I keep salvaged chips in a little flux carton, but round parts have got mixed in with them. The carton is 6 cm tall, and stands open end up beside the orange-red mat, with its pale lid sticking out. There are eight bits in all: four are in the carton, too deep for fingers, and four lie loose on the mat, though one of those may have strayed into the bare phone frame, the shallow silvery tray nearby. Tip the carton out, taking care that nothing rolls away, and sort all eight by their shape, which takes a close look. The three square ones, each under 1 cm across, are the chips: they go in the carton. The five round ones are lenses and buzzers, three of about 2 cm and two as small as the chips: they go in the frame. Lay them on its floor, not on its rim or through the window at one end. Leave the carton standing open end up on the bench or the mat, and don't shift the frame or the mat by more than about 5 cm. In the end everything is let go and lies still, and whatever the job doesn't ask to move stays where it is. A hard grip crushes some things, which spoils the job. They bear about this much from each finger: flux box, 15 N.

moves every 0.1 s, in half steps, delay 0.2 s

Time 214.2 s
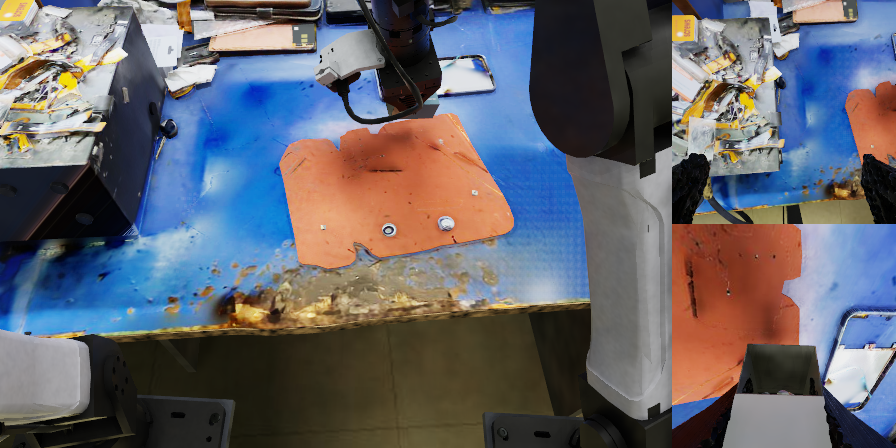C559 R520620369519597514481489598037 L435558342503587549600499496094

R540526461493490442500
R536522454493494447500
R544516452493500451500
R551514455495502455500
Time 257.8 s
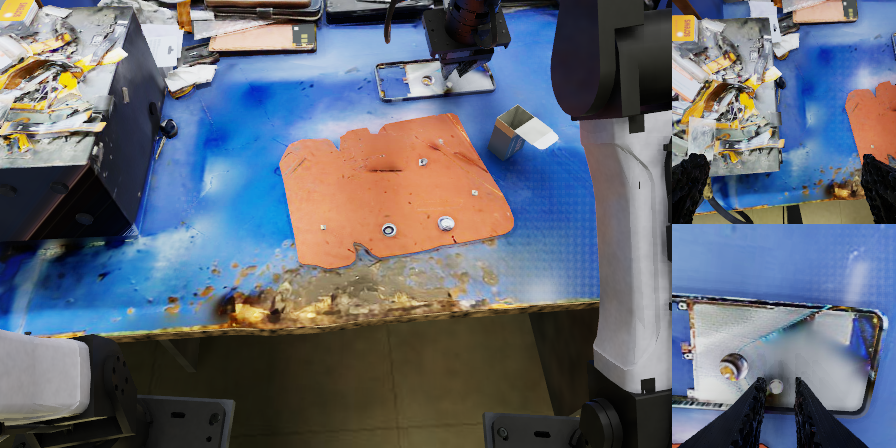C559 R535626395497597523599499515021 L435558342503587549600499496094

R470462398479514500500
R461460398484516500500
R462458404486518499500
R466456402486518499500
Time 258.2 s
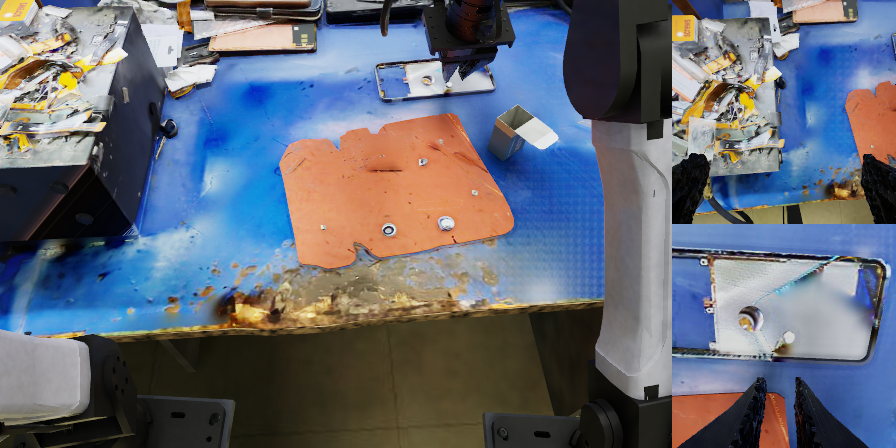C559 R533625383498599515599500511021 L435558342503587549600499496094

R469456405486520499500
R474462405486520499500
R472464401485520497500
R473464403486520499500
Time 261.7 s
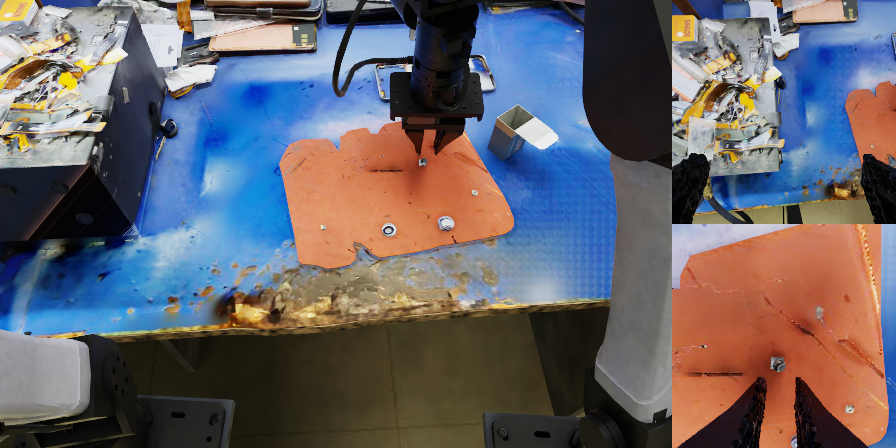C559 R523628356501600500600499496021 L435558342503587549600499496094

R500496496
R502500495
R502502495
R502502495
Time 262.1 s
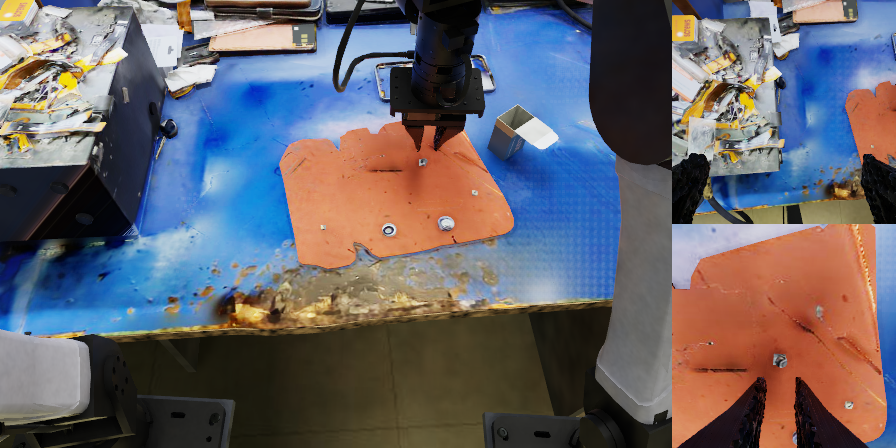C559 R523626356500600501600500495021 L435558342503587549600499496094

R502502495
R502510495
R502518495
R502524495
R499526498
R497526506
R494528510
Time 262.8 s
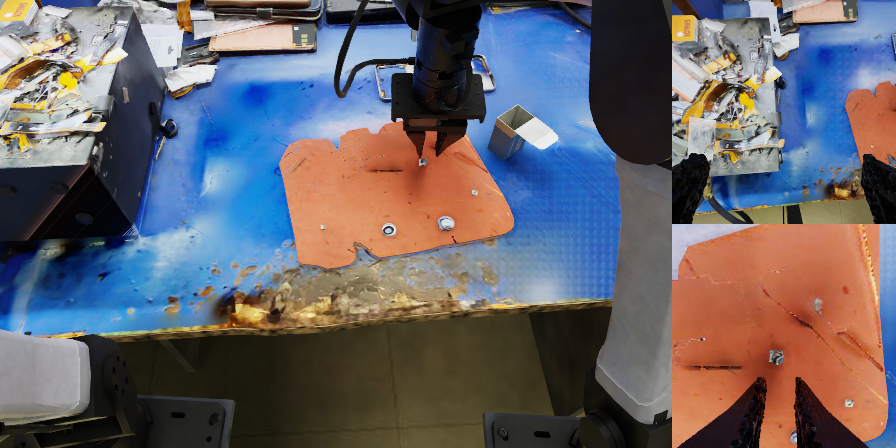C559 R524628354501600499600499495021 L435558342503587549600499496094

R494526515
R494528515
R494526515
R493526513
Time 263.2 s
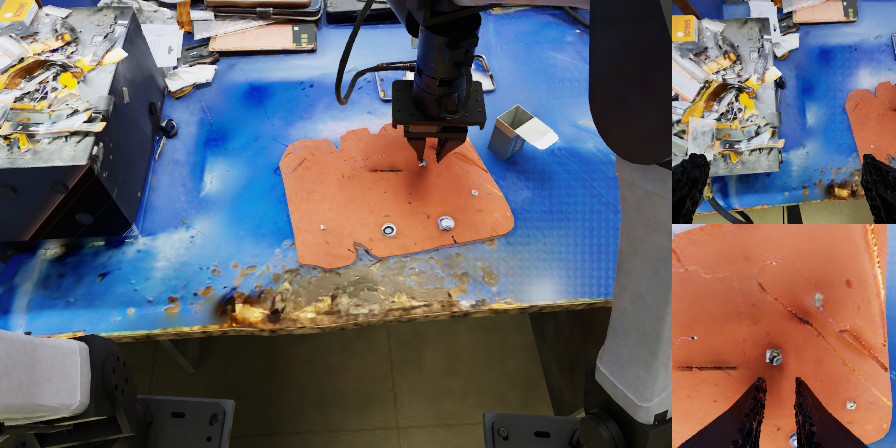C559 R524629354501600499600499495021 L435558342503587549600499496094

R495524512
R495522512
R495522512
R495522512
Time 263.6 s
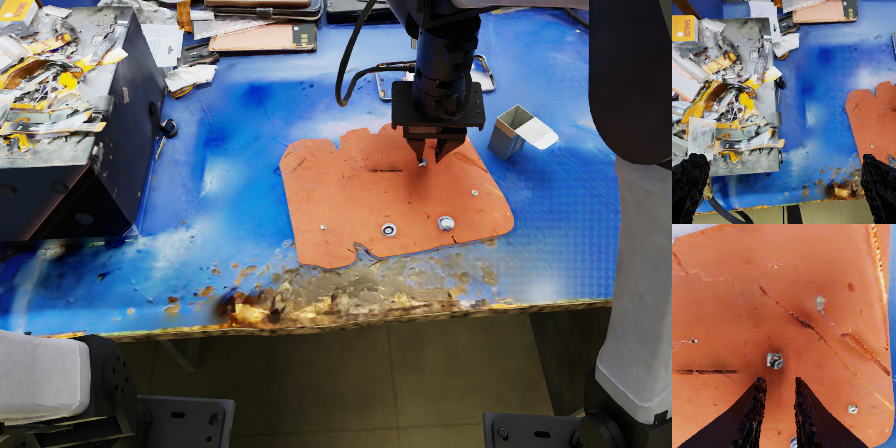C559 R524630354501600500600499495021 L435558342503587549600499496094

R495522512
R495522512
R495522512
R496522509
R498520505
R499514503
R500508500
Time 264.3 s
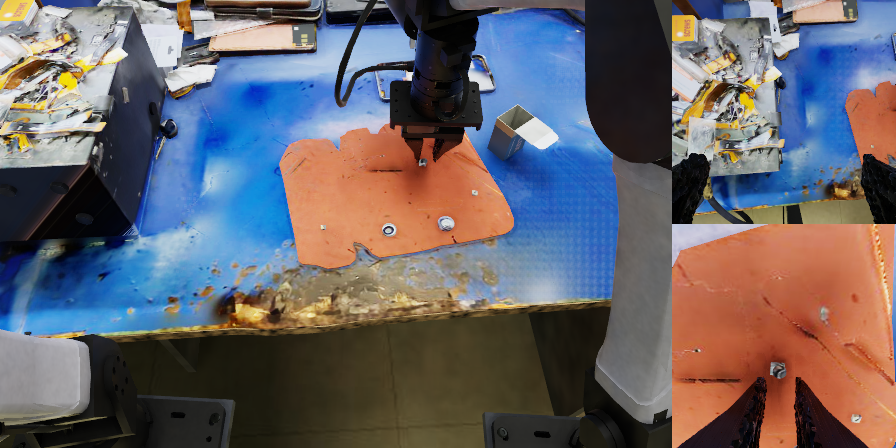C559 R523631355501600501600499495021 L435558342503587549600499496094

R500508500
R500508500
R500508500
R500508500
R500508500
R502508499
R500508500
R500506500
hold
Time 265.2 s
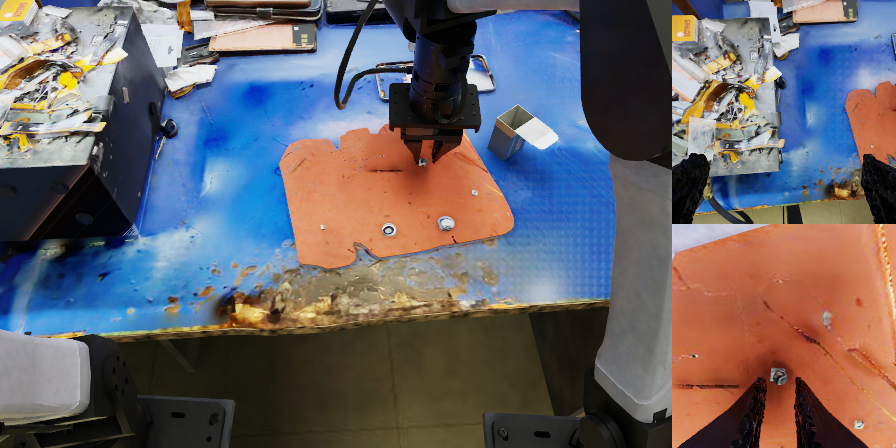C559 R523632356501600501600499495021 L435558342503587549600499496094

hold
hold
R500504500498500501495
R500504500498500501495
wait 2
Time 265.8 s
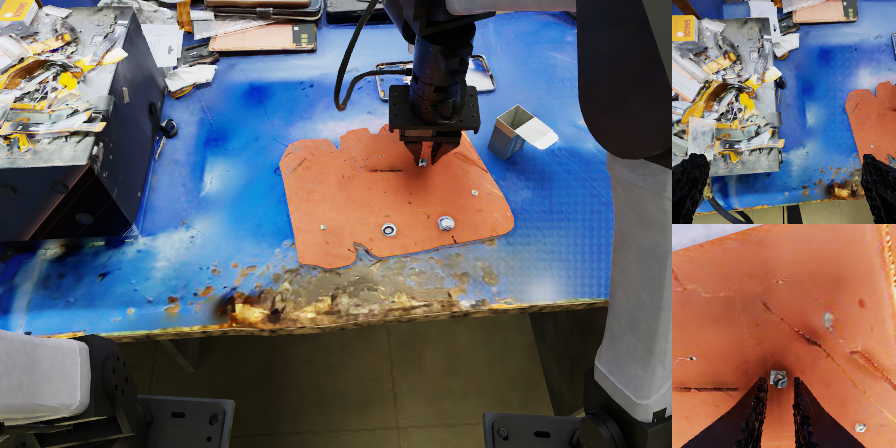C559 R523633355501600500600499495017 L435558342503587549600499496094

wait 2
R501498502500500500495
R501500502502500499495
R501500502502500499495
R501500502502500499495
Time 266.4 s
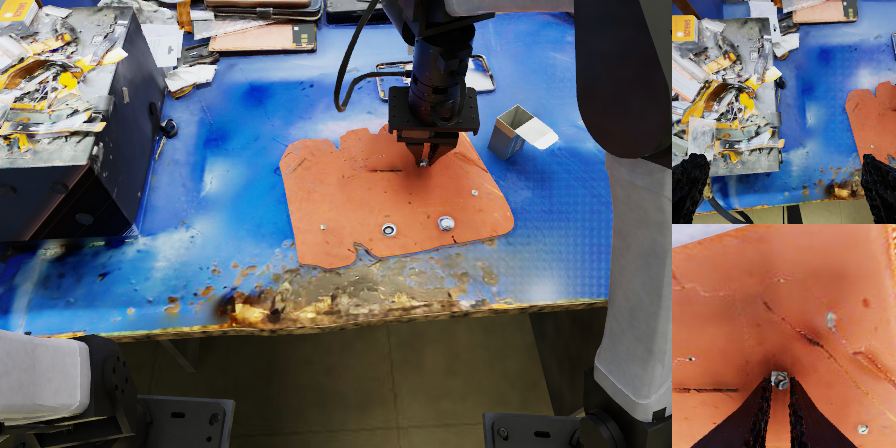C559 R523633355500600499600500495012 L435558342503587549600499496094

R503498501500500500495
R502498499500500500495
hold
hold
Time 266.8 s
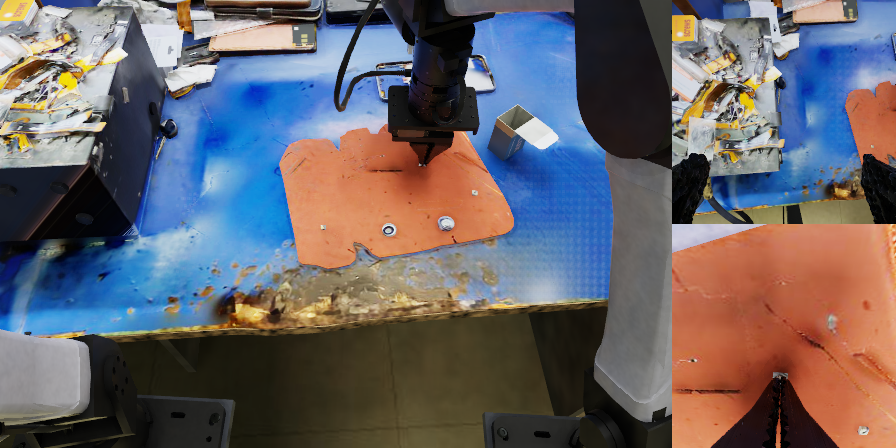C559 R523633356500600500600500495000 L435558342503587549600499496094

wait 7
R502496499499500498517
R502494499499500498517
R502496499500500500510
R502496499
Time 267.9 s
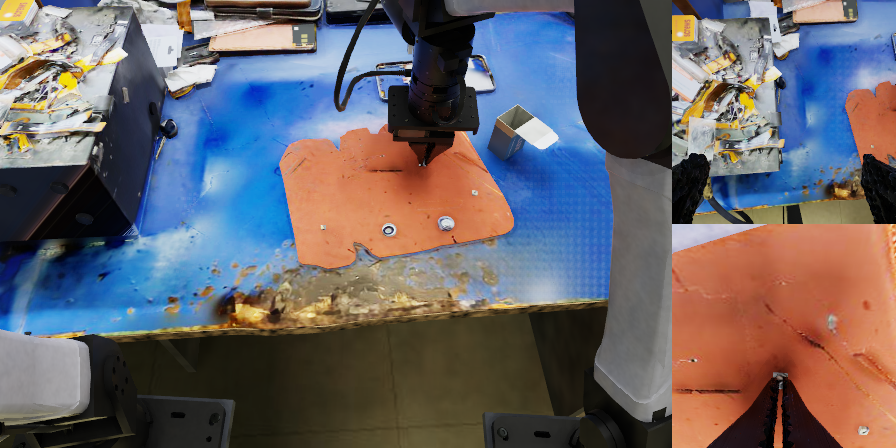C559 R523633356500600500600500495016 L435558342503587549600499496094

R502496499
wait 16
R501500497
R499502498
hold
hold
hold
hold
R502504499
hold
hold
R497500504
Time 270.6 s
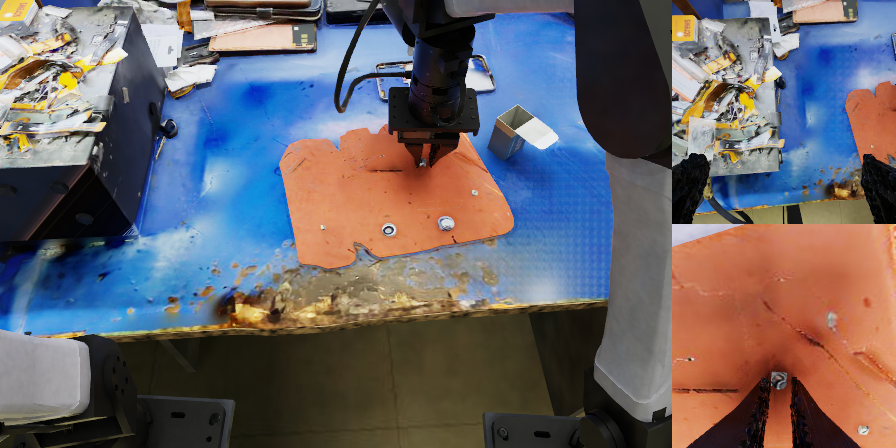C559 R523634355500600499600500495016 L435558342503587549600499496094

R497500504
R497500504
R498500505
R498500505
R498500505
R498500505
R498500505
R498500505
R497500504
R497500504
R497500504
R498500505
R498500505
R498500505
R497500504
R497500504
R498500505
R500500504
R500500504
R497500504
R497500504
R497500504
R498500505
R498500505
R498500505
R497500504502500499495
R498500505502500499495
R500500504502500499494
R500500504503500501495
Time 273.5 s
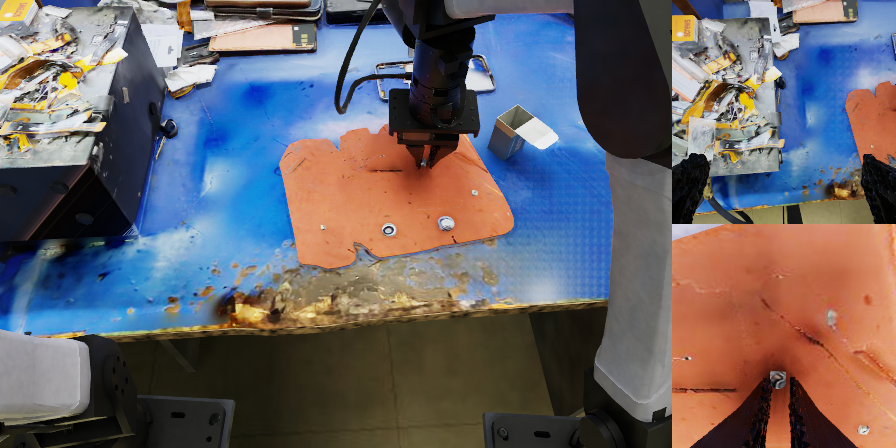C559 R523634355500600499600500495011 L435558342503587549600499496094

R500500504
R500500504
hold
hold
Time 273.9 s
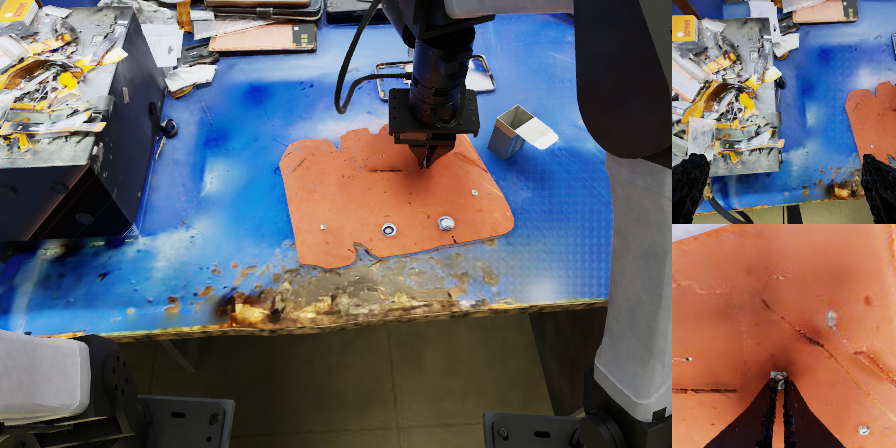C559 R523634355500600499600500495008 L435558342503587549600499496094

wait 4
R500452500
R500406500
R512410530504500500500
R528428553509500500500
R543468556505500497500
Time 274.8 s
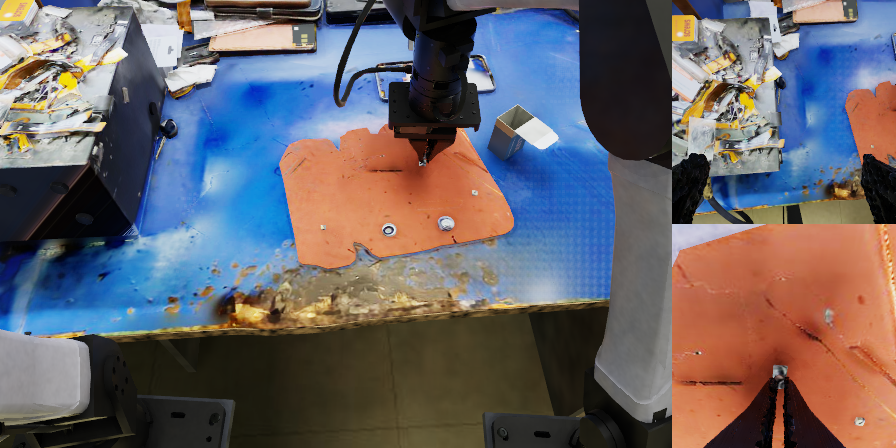C559 R522626358499600503600501496008 L435558342503587549600499496094

R557496557503500494500
R557510564502498492500
R552522567501496490500
R551524575502496492500
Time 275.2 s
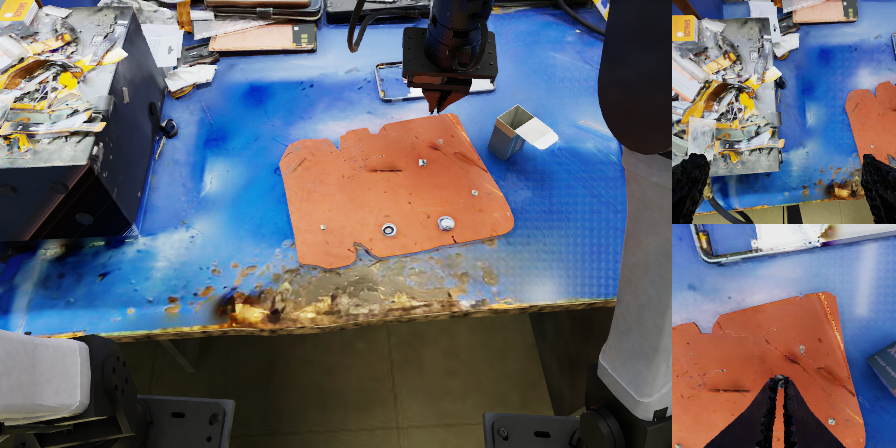C559 R527620369497599512600504494008 L435558342503587549600499496094

R553522578504496491500
R553520578507498492500
R554520580507498492500
R549522576507498492500
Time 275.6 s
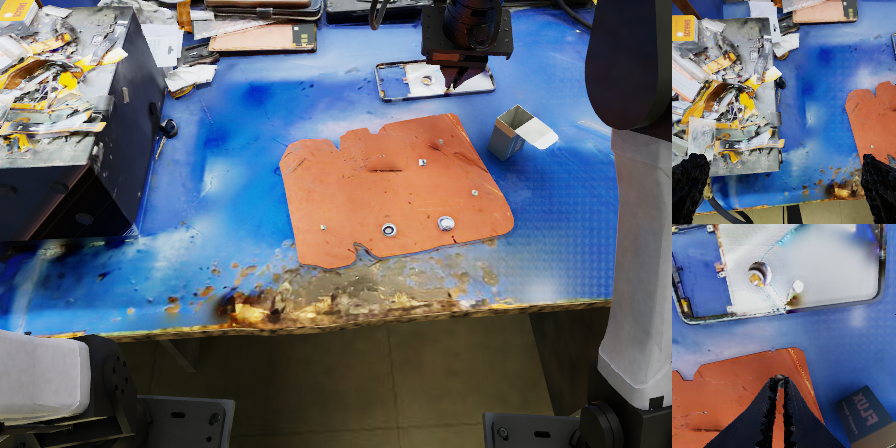C559 R535621382498598518600503494008 L435558342503587549600499496094

R546524570505496493500
R540526551502496492500
R528538530499498494500
R519548513496498493500
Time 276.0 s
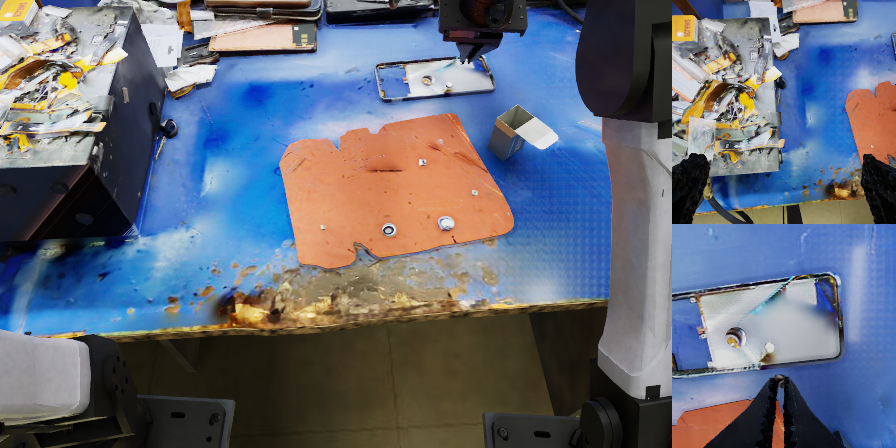C559 R539621392499597523600503495008 L435558342503587549600499496094

R514554508496498493500
R512558509497500495500
R513560507494500494500
R513558507495500496500
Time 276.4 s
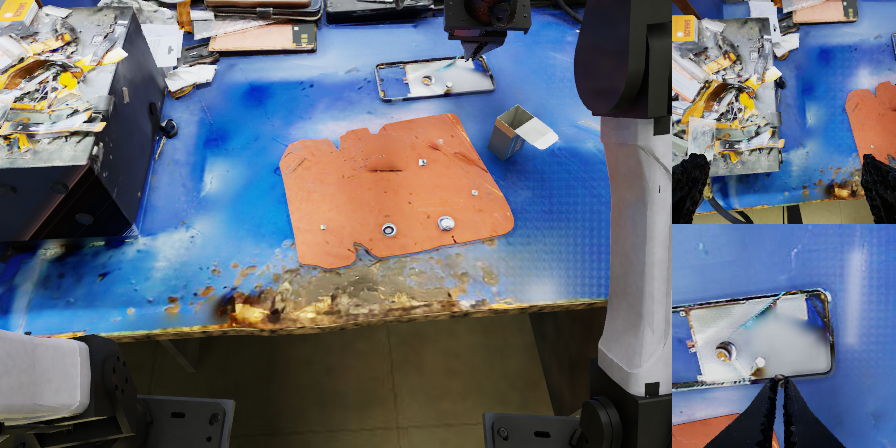C559 R540624393499597523600502496008 L435558342503587549600499496094

R511558508495500496500
R512558505495500496500
R511554508497500495500
R513548507497500495500
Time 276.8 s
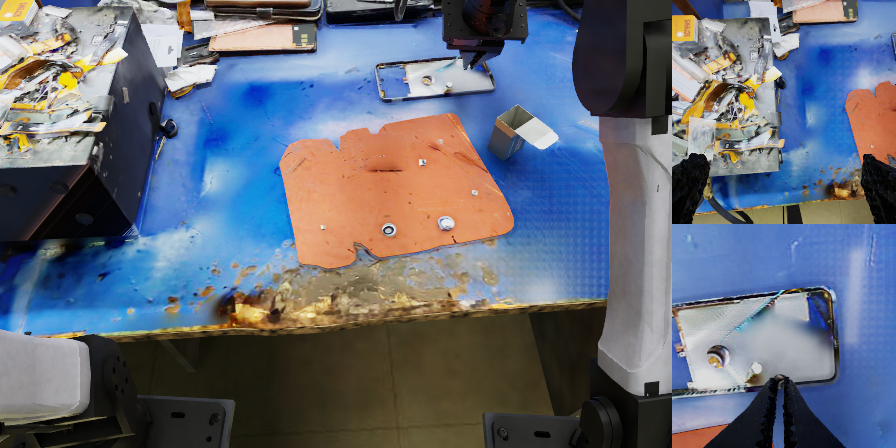C559 R540626393499597523600502496008 L435558342503587549600499496094

R513544507495500496500
R513540507495500496500
R512538505495500496500
R512536505495500496500
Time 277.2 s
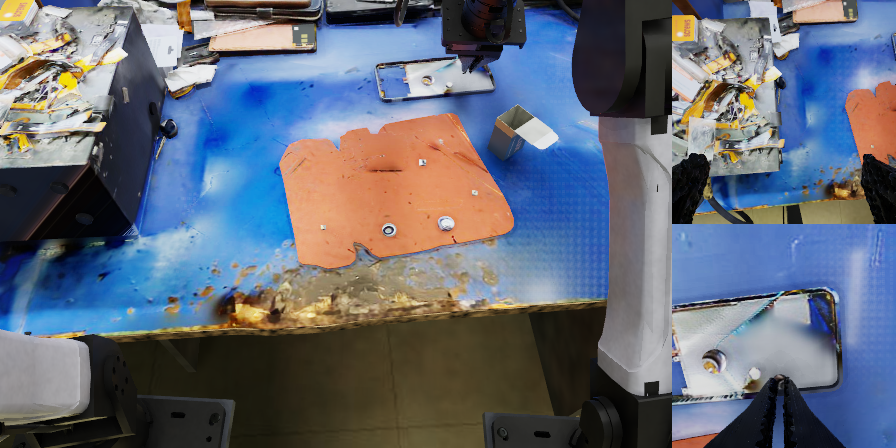C559 R540628393499597523600502496008 L435558342503587549600499496094

R512536505495500496500
R512536505495500496500
R512536505495500496500
R512536505495500496500
R512530505495500496500
R510516506
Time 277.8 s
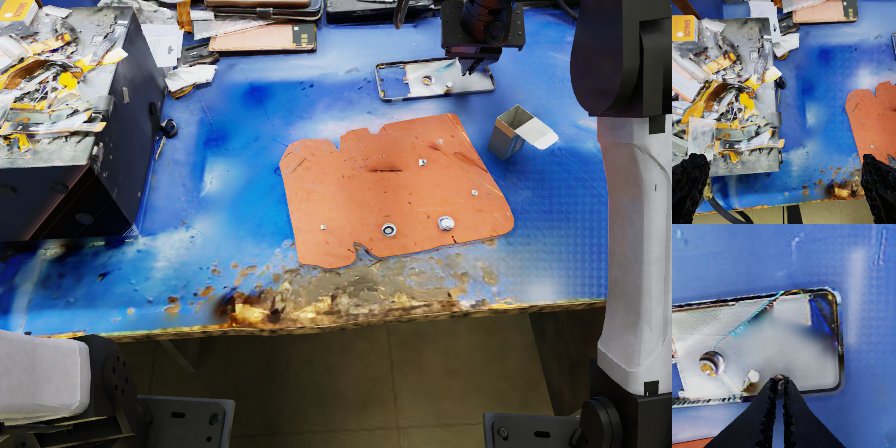C559 R541631393499598522600502496008 L435558342503587549600499496094

R507498508
R503488510
R501488511
R501488511
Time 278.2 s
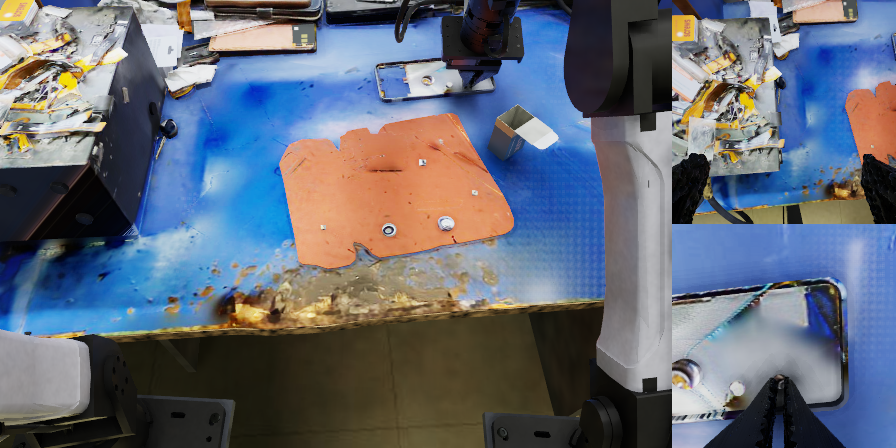C559 R542634392501598519600500496008 L435558342503587549600499496094

R501488511
R501488511
R501488511
R500488509
R501492506
R501496502
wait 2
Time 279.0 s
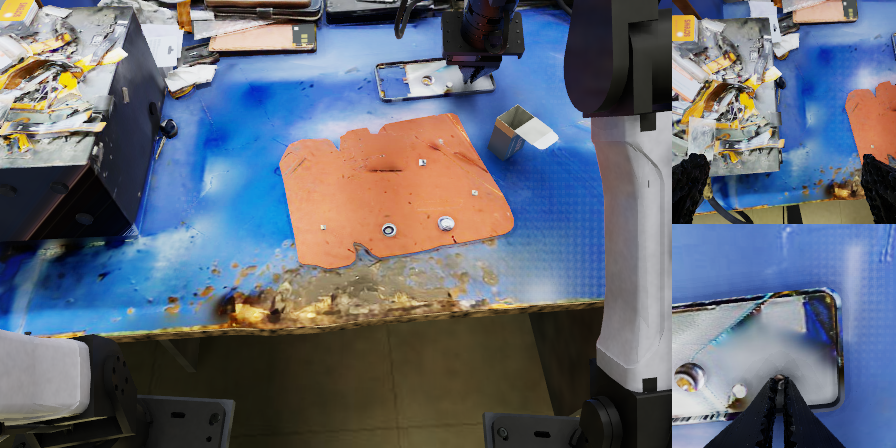C559 R542633393501598521600500496008 L435558342503587549600499496094

hold
hold
R500498500502500499508
R500498500502500499508
R500498500502500499505
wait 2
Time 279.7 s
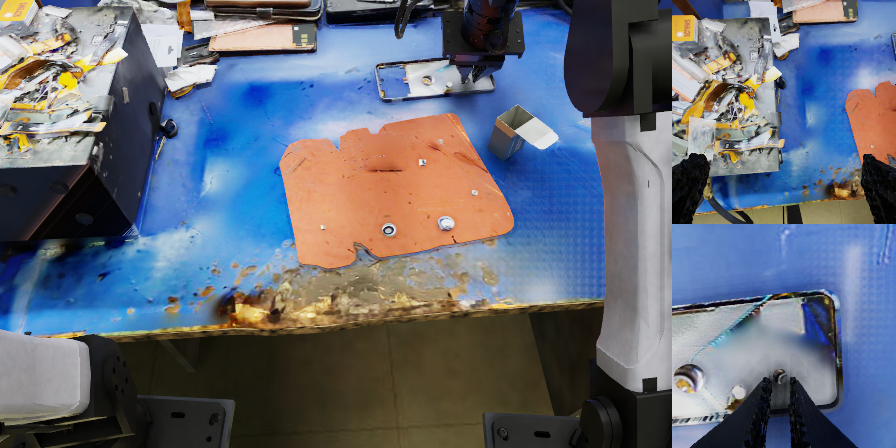C559 R542633394501598521600500496014 L435558342503587549600499496094

hold
R500456496
R500414496
R485414469494502501500
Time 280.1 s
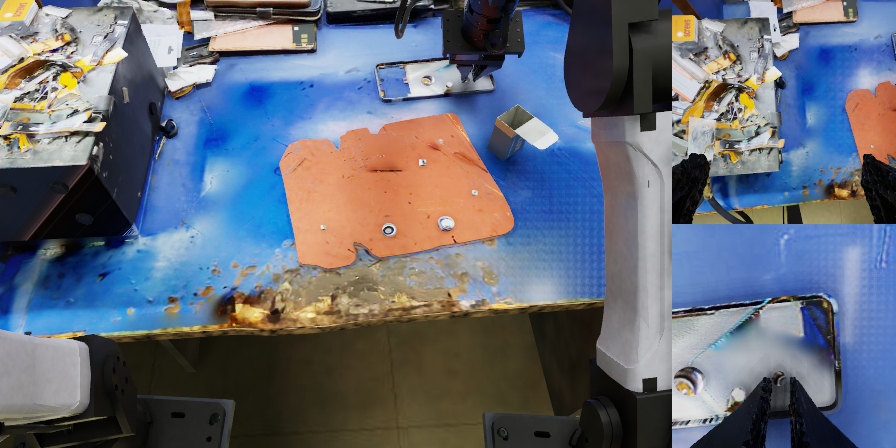C559 R542633394501598522600499496014 L435558342503587549600499496094

R470432439489504501500
R462464404480504502500
R454472390478506501500
R447468394480508502500
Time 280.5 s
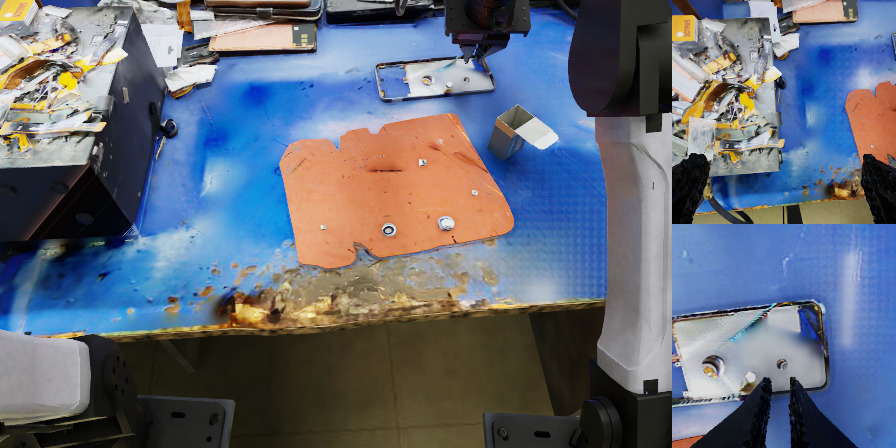C559 R541625391501598521600500495014 L435558342503587549600499496094

R449466400483510503500
R453466400483512503500
R455468399483514503500
R457470398481514504500
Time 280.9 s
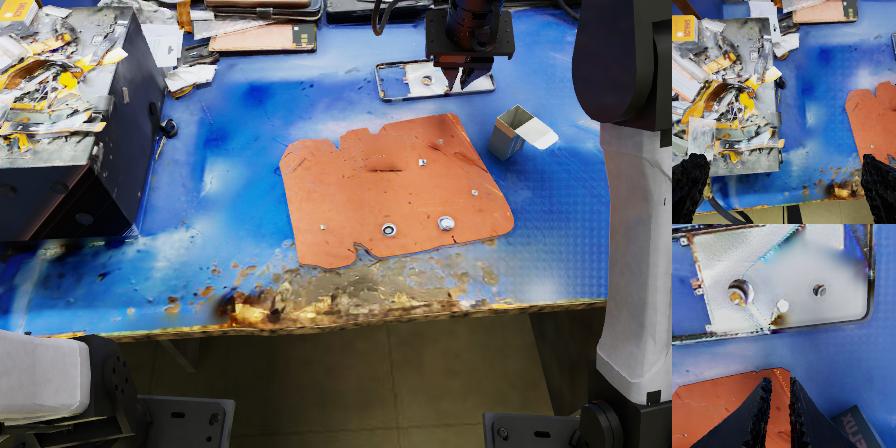C559 R533624378501599513600499495014 L435558342503587549600499496094

R455470395481512504500
R457470398481512504500
R459472402481512504500
R465472417482512505500
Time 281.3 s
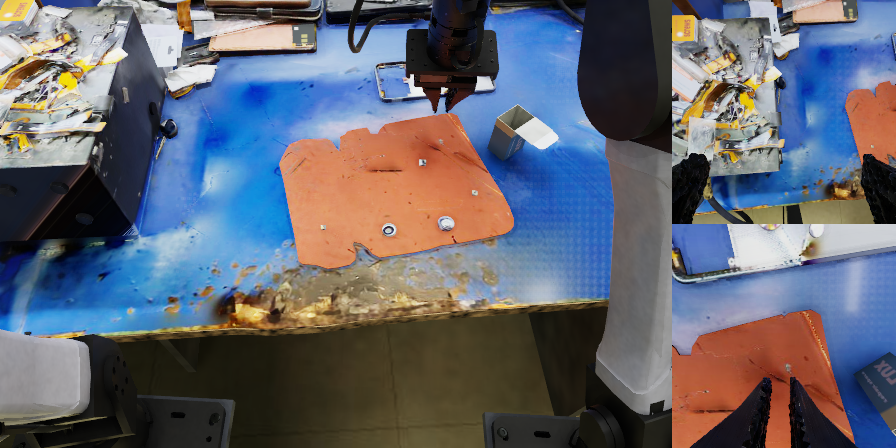C559 R527623366502600507600498493014 L435558342503587549600499496094

R478490437484510504500
R490504453487510505500
R495510459489508504500
R492510470493506504500
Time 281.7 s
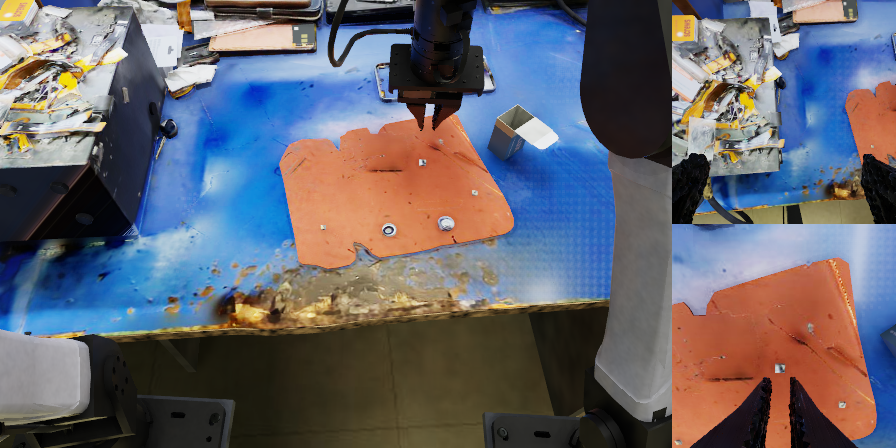C559 R524623360503600503600498490014 L435558342503587549600499496094

R489504481497506506500
R486504487499506507500
R486504487499506507500
R486506487498506505500
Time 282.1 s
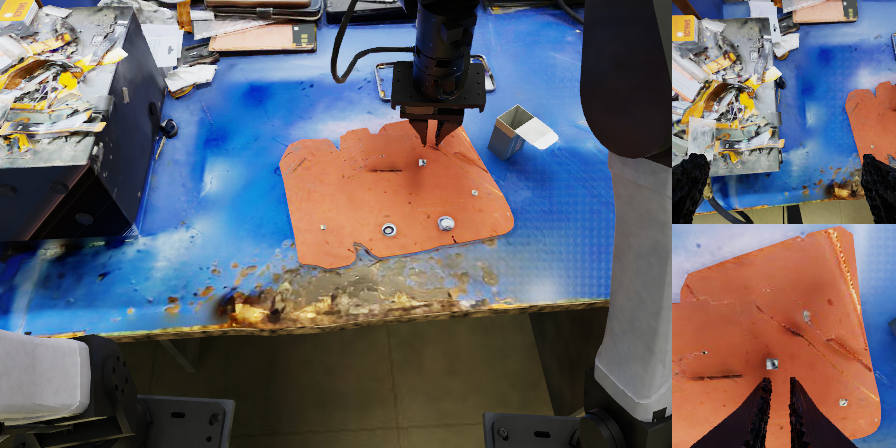C559 R524626358503600501599497490014 L435558342503587549600499496094

R486506487498504505500
R486502487497504506500
R487500485496504505500
R488496484496504505500
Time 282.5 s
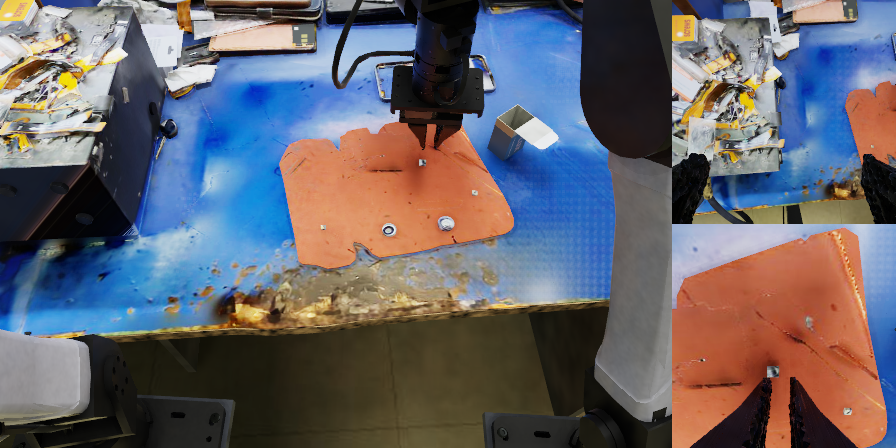C559 R524628358503600502599497489014 L435558342503587549600499496094

R488496484496504505500
R487496482494504506500
R487496482494504506500
R487496482494504506500
R487496482494504506500
R489496481496504505500
R489496481496504505500
R490496483495504503500
R489492488
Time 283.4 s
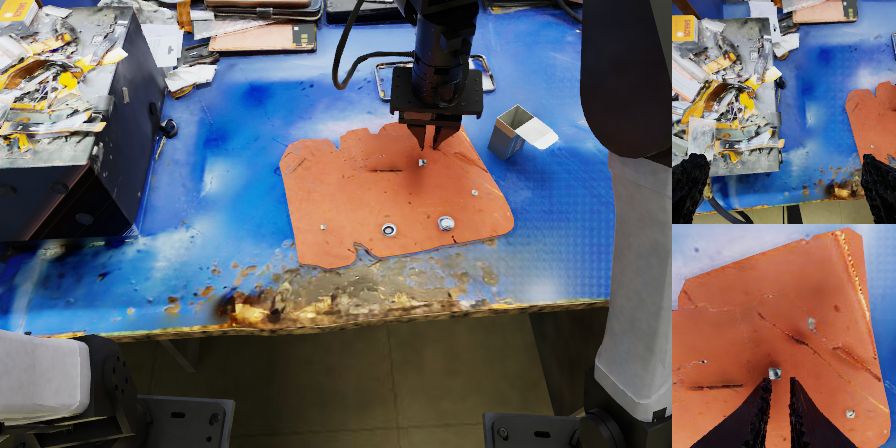C559 R524629357502600501599498489014 L435558342503587549600499496094

R490492490
R490492490
R490492490
R490492490
R490492490
R490492490
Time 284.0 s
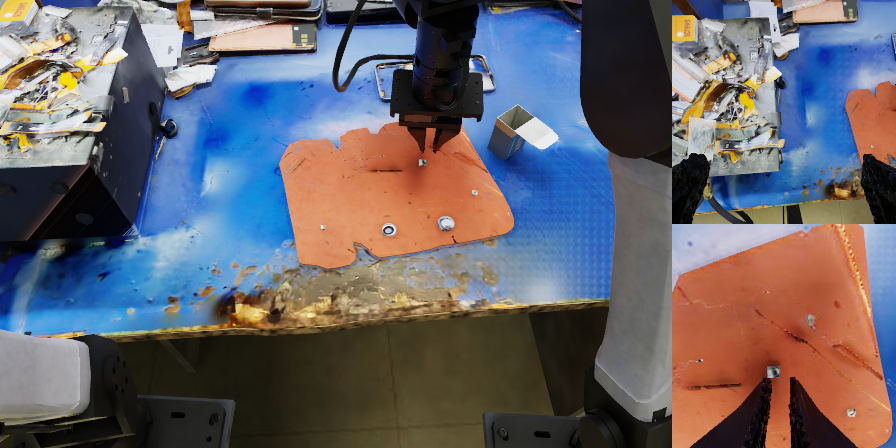C559 R524629357502600501599498488014 L435558342503587549600499496094

R495492491
R499492494
R502492495
R502492495
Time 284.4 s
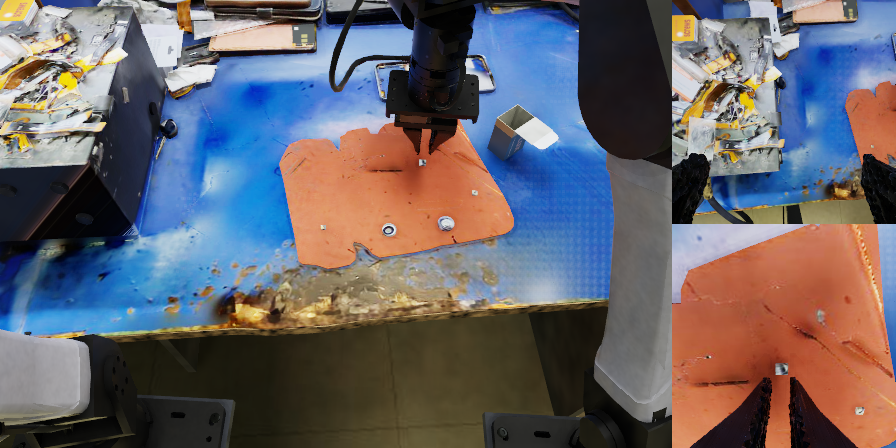C559 R522629357501600500599499488014 L435558342503587549600499496094

R502492495
R502492495
R502492495
R502492495
R501492497
R500492500
R500492500
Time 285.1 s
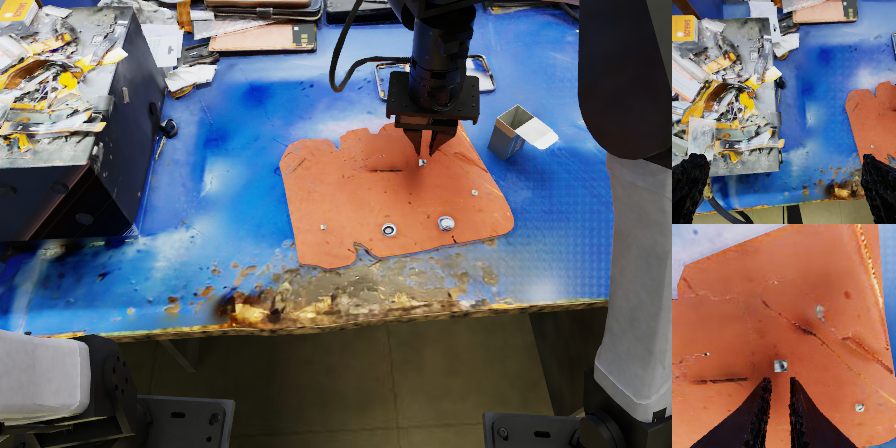C559 R523629356501600499599499487015 L435558342503587549600499496094

R499492503
R500500500503500501511
R499508498503500501511
R498514497503500501506
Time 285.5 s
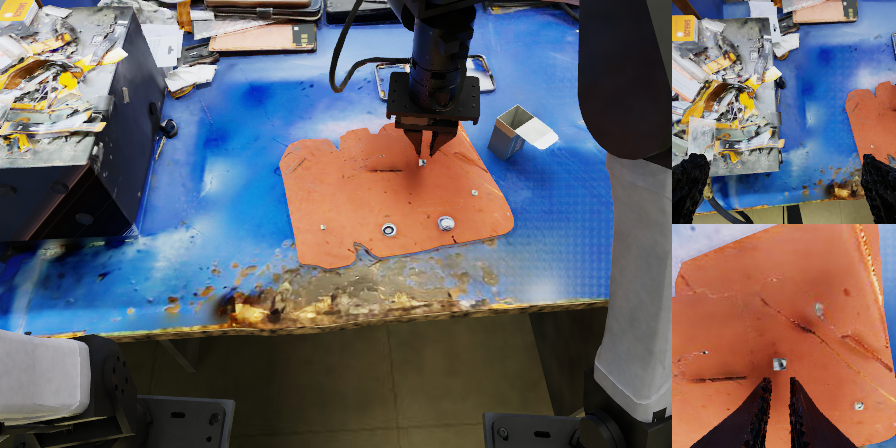C559 R523629356501600499599499487020 L435558342503587549600499496094

R498516497
R497520502
R495520507506500503500
R496524509506500503500
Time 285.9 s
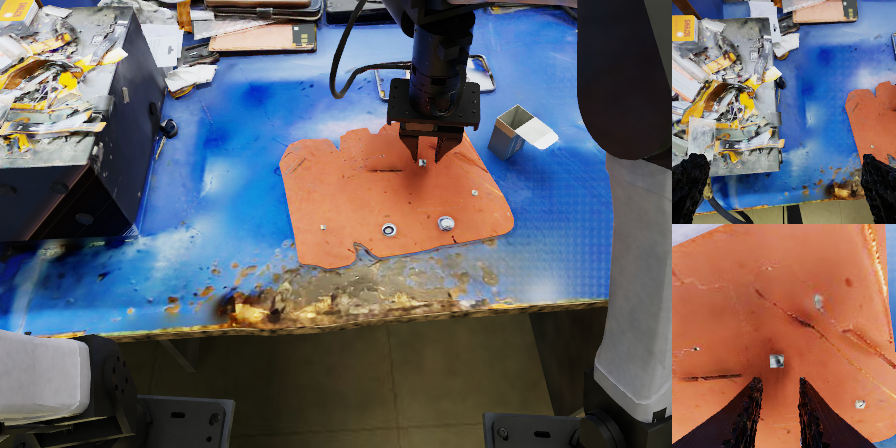C559 R523630354502600497599498487025 L435558342503587549600499496094

R496526509506500503500
R496528509505500502500
R496530509
R498528508
